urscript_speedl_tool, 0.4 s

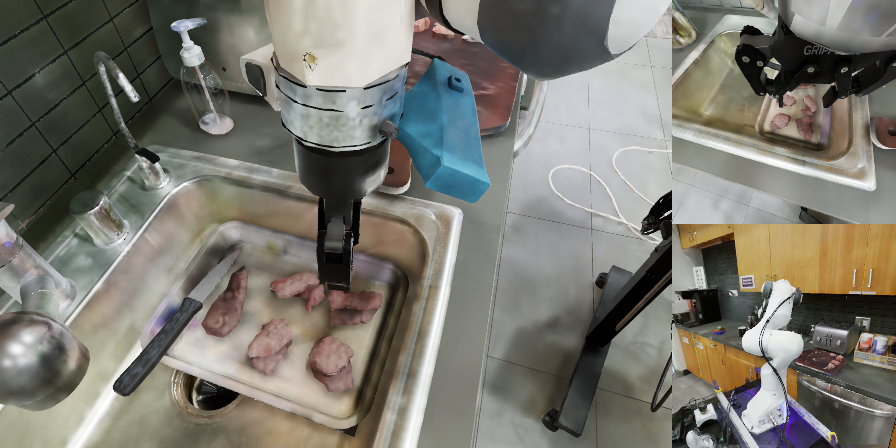R -17 356 247, -5 100 -3, 11 4 99, 71. Camera 422, -5 78 63, 100 7 0

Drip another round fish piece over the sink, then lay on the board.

speedl(in_tool([0.006, -0.048, 0.049, 0.01, -0.03, 0.01]), a=5)
rq_move(49)
